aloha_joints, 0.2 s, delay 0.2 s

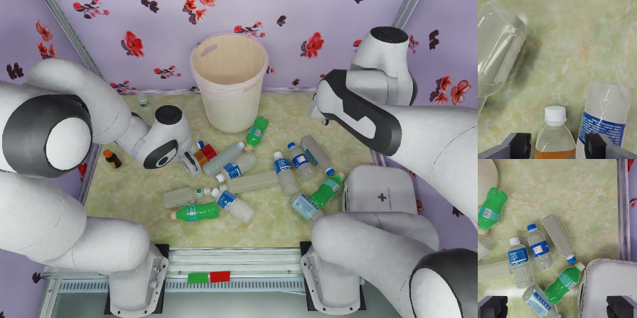R joints -1 -38 -1 -158 -1 121 45, 333 -317 319, 2 0 -100, -3 -100 0, 78. L joints -6 1 -13 -164 24 167 -123, 339 178 107, 8 7 -99, 80 59 11, 41. Camera -127 -27 938, 48 1 -87, -1 -100 -2
[-0.100, 0.017, -0.220, -2.858, 0.419, 2.914, -2.149, 0.53, -0.016, -0.667, -0.019, -2.765, -0.014, 2.111, 0.792, 1.00]

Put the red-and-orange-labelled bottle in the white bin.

[-0.119, 0.145, -0.134, -2.811, 0.717, 2.984, -2.380, 0.55, -0.016, -0.667, -0.019, -2.765, -0.014, 2.111, 0.792, 1.00]
